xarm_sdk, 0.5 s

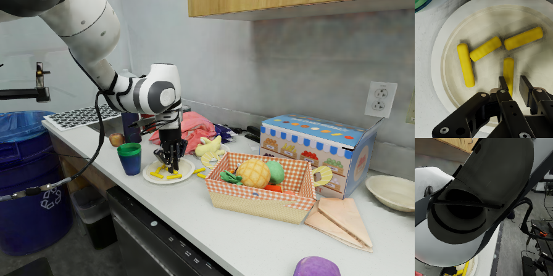R 599 270 19, 0 0 -100, 99 11 0, 22. Camera 189 -360 432, 62 68 -38, 73 -68 -3
arm.set_servo_cartesian([598.8, 270.2, 19.3, -179.9, -0.2, 96.5])
arm.set_gripper_position(215)

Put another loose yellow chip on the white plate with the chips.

arm.set_servo_cartesian([625.5, 215.7, 60.7, -179.9, 0.2, 100.8])
arm.set_gripper_position(291)
